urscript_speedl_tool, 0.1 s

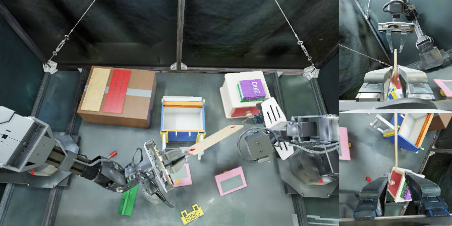R 220 563 215, -40 85 33, -38 -49 79, 26. L 48 593 150, 92 -20 34, 39 49 -78, 4. Camera 792, -1 91 42, 100 1 0

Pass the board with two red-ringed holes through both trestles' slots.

speedl(in_tool([-0.002, 0.003, 0.017, 0.00, 0.00, 0.00]), a=5) # right
rq_move(140) # right
speedl(in_tool([0.000, 0.000, 0.000, 0.00, 0.00, 0.00]), a=5) # left
rq_move(255) # left
